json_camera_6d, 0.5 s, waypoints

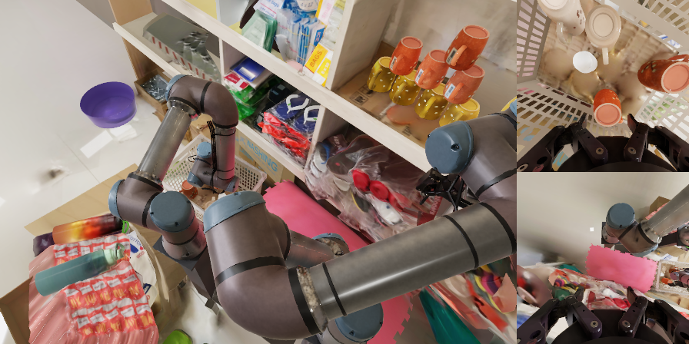R 420 86 725, -1 57 82, -88 -40 27, 88. L -217 6 1666, 5 33 94, -99 -14 10, 83. Camera 1723, 0 -57 -82
{"right": {"position": [0.420, 0.086, 0.725], "rotation": [-0.480, 0.722, -0.498, -0.877, -0.399, 0.268], "gripper": 0.088}, "left": {"position": [-0.217, 0.006, 1.666], "rotation": [-0.165, 0.932, -0.322, -0.985, -0.140, 0.098], "gripper": 0.083}}

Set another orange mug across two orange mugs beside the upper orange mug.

{"right": {"position": [0.420, 0.086, 0.725], "rotation": [-0.480, 0.722, -0.498, -0.877, -0.399, 0.268], "gripper": 0.088}, "left": {"position": [-0.218, 0.020, 1.699], "rotation": [-0.157, 0.932, -0.327, -0.987, -0.136, 0.086], "gripper": 0.082}}
